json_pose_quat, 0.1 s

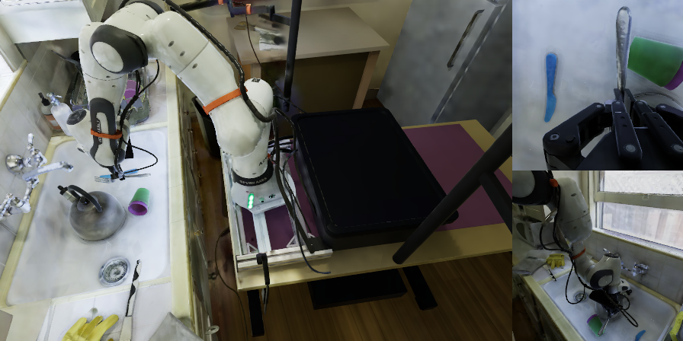R 496 -236 138, -5 -10 -99, -22 97 -9, 9. Camera 81 607 1058, -11 -64 -76, -99 17 0
{"arm": {"position": [0.496, -0.236, 0.138], "rotation": [0.031, 0.107, -0.993, 0.049], "gripper": 0.009}}

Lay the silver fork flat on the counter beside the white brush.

{"arm": {"position": [0.470, -0.199, 0.203], "rotation": [-0.008, 0.133, -0.988, 0.079], "gripper": 0.000}}
